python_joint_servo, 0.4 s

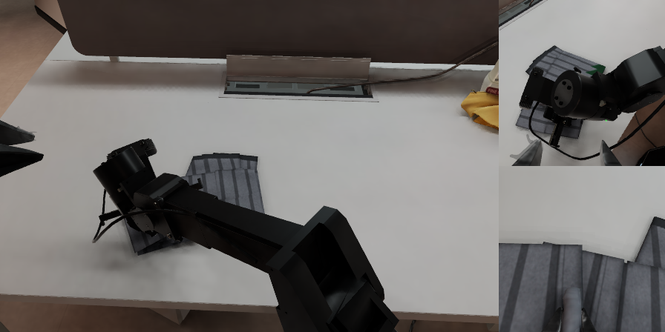R joints 53 150 129 -25 27 15, 458 170 34, 73 21 -65, 38 -92 13, 12. L joints 16 72 80 -64 50 51, 305 244 288, 51 -67 -54, -79 -61 1, 38. Camera -33 -36 608, 71 5 -70, 7 -100 0
right.servo_j([0.920, 2.625, 2.259, -0.428, 0.477, 0.267])
right.gripper.move(0.012)
left.servo_j([0.275, 1.265, 1.400, -1.120, 0.871, 0.889])
left.gripper.move(0.038)

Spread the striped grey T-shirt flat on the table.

right.servo_j([0.932, 2.658, 2.342, -0.466, 0.500, 0.299])
right.gripper.move(0.000)
left.gripper.move(0.037)
